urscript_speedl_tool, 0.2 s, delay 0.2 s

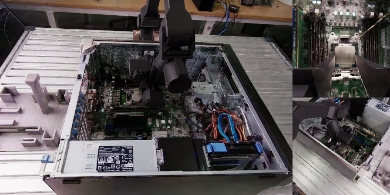R 25 469 440, -38 92 5, -5 -7 100, 40. Camera 511, 6 74 67, 100 -8 0

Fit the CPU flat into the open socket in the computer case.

speedl(in_tool([0.001, 0.015, 0.000, -0.05, 0.01, -0.02]), a=5)
rq_move(101)
